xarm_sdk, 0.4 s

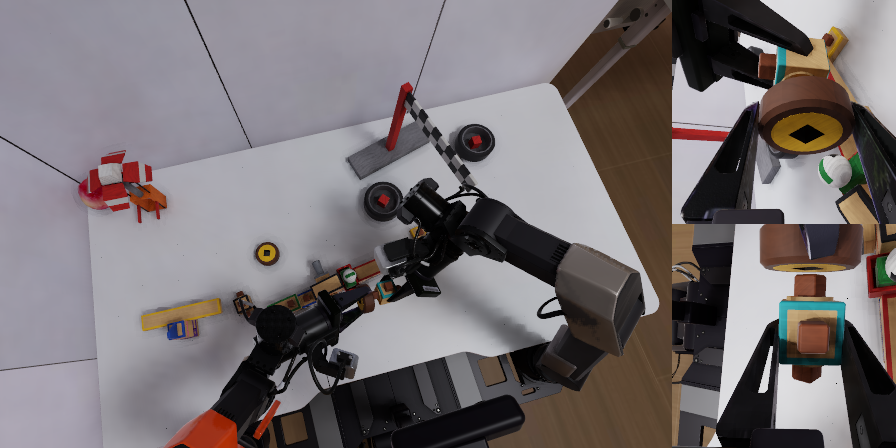R 221 -22 140, -29 65 -71, 94 6 -33, 31. L 215 27 145, 21 -93 -30, -47 17 -87, 51. Camera 177 86 823, 27 -7 -96, -26 -97 0
right.set_servo_cartesian([220.6, -22.2, 139.7, -155.0, -38.9, 77.5])
right.set_gripper_position(285)
left.set_servo_cartesian([214.8, 26.6, 144.8, -109.0, -23.8, -159.1])
left.set_gripper_position(471)

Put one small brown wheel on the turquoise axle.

right.set_servo_cartesian([220.5, -22.1, 139.5, -155.0, -38.6, 77.3])
right.set_gripper_position(0)
left.set_servo_cartesian([215.5, 19.4, 145.1, -108.6, -23.7, -159.4])
left.set_gripper_position(321)
